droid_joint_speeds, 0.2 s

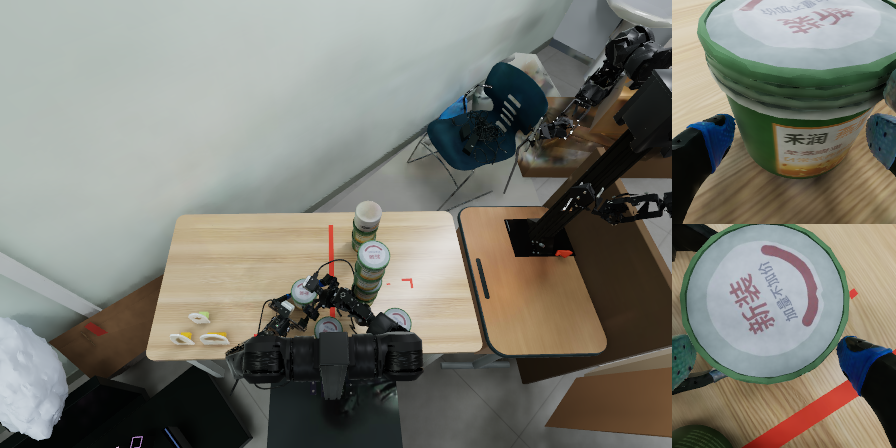R joints 20 11 -53 77 20 12 -39, 286 67 84, 34 55 -76, 85 -52 0, 89. L joints -10 -27 63 40 -34 -8 -49, 279 107 36, 78 -57 -25, -59 -81 0, 85. Camera -153 18 1322, 51 -3 -86, -3 -100 2

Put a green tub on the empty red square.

[0.00, 0.01, -0.01, 0.01, 0.01, 0.00, 0.02, 0.00, 0.01, -0.05, 0.01, 0.11, -0.04, 0.05, 0.06, 0.00]
